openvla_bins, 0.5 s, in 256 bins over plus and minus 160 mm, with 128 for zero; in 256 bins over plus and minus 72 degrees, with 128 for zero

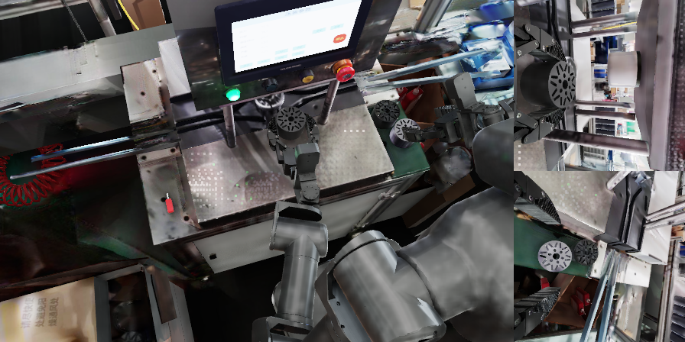R 437 -135 1095, -32 -18 93, 86 -47 20, 105. L 86 -136 1051, -14 -86 50, 99 -13 6, 74. Camera 1423, 0 -38 -93

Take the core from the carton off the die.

128 128 128 128 128 128 255 171 149 129 128 131 138 146
